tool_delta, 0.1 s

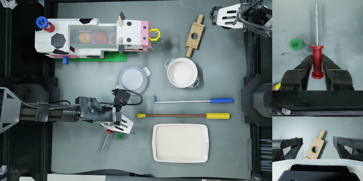R 241 683 277, -26 82 50, 97 23 11, 62. L -138 819 -108, -11 96 -24, -92 -1 39, 17. Camera 859, -5 100 3, 100 5 0

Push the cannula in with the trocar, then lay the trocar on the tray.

R500500500500500500500 L500506445505496505483
